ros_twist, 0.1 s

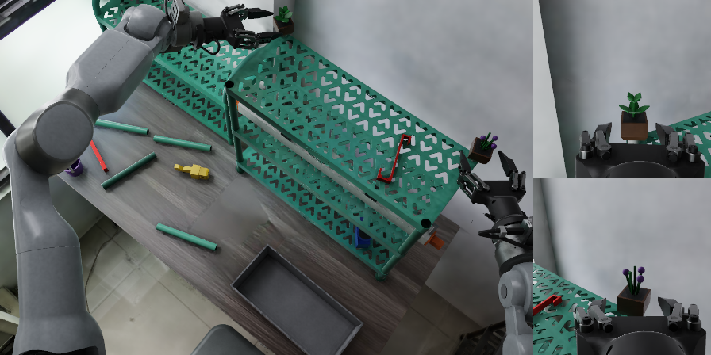R 774 -91 473, 75 60 -28, 62 -78 1, 75. L 784 431 478, 82 -52 -24, -54 -84 0, 65. Camera 155 -40 1320, 34 27 -90, 62 -79 0

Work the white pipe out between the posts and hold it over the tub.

right_twist: {linear: {x: -0.059, y: -0.049, z: 0.019}, angular: {x: 0.00, y: 0.00, z: 0.00}}
right_gripper: {position: 0.076}
left_twist: {linear: {x: -0.146, y: 0.012, z: 0.028}, angular: {x: 0.05, y: 0.08, z: 0.12}}
left_gripper: {position: 0.065}
